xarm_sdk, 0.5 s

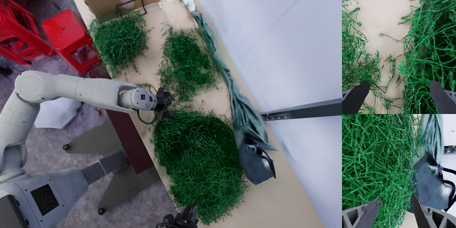R 481 -336 262, 73 18 -66, 67 1 75, 36. L 631 82 165, 53 -30 -79, -50 -87 0, 64. Camera 565 -10 1029, 4 7 -100, 86 -51 0
right.set_servo_cartesian([480.7, -336.1, 261.8, 131.4, -6.6, 98.3])
right.set_gripper_position(371)
left.set_servo_cartesian([631.4, 81.9, 165.0, -179.8, -37.5, -29.9])
left.set_gripper_position(667)

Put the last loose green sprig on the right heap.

right.set_servo_cartesian([480.8, -336.0, 262.0, 131.4, -6.5, 98.3])
right.set_gripper_position(384)
left.set_servo_cartesian([636.6, 123.3, 109.0, -179.9, -36.8, -26.8])
left.set_gripper_position(675)
